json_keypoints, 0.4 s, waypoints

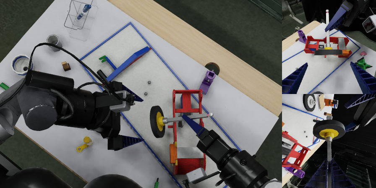R 361 16 200, 14 93 -33, -16 35 92, 9. L 291 107 202, 46 -69 -56, -79 -61 9, 102. Camera 146 -2 1197, 19 14 -97, 59 -81 0
{"right": {"points": [344.2, -95.8, 240.2, 363.1, 10.9, 186.6, 358.4, 21.3, 213.5]}, "left": {"points": [235.2, 189.1, 268.7, 242.7, 69.7, 207.0, 339.2, 143.7, 196.3]}}

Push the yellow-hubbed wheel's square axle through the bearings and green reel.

{"right": {"points": [340.1, -95.1, 234.7, 358.9, 14.6, 188.7, 355.7, 21.1, 207.3]}, "left": {"points": [235.3, 189.0, 269.0, 242.3, 69.4, 207.0, 339.6, 144.2, 196.1]}}
